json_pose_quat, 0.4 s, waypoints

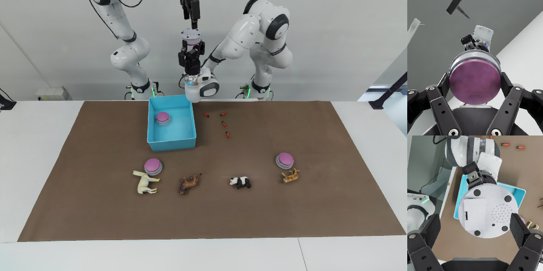R 239 -52 523, -1 4 -100, 94 35 1, 86. L 260 -50 481, 0 0 100, -75 66 0, 79. Camera 1052 -27 891, -58 3 -81, 2 100 2
{"right": {"position": [0.239, -0.052, 0.523], "rotation": [0.014, -0.569, -0.822, -0.013], "gripper": 0.086}, "left": {"position": [0.260, -0.050, 0.481], "rotation": [0.912, 0.001, -0.003, 0.410], "gripper": 0.079}}

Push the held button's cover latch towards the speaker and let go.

{"right": {"position": [0.239, -0.058, 0.532], "rotation": [0.005, -0.823, -0.568, -0.010], "gripper": 0.066}, "left": {"position": [0.259, -0.049, 0.479], "rotation": [0.912, 0.003, -0.004, 0.410], "gripper": 0.039}}
